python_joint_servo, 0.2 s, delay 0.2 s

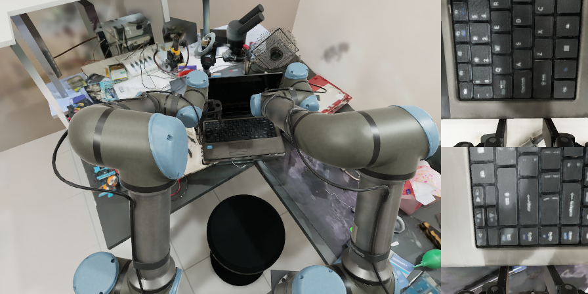R joints -77 -123 -92 -56 88 -87, 663 -268 33, 0 -1 -100, 98 17 0, 40. L joints -96 -119 -99 -52 92 74, 599 92 32, 0 2 -100, -98 -18 0, 39. Camera -98 -27 965, 56 2 -83, 6 -100 2
right.servo_j([-1.341, -2.142, -1.609, -0.977, 1.543, -1.517])
right.gripper.move(0.040)
left.servo_j([-1.672, -2.080, -1.725, -0.908, 1.611, 1.284])
left.gripper.move(0.039)

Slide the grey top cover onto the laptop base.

right.servo_j([-1.345, -2.147, -1.608, -0.974, 1.551, -1.525])
left.servo_j([-1.666, -2.077, -1.735, -0.896, 1.602, 1.292])
left.gripper.move(0.040)
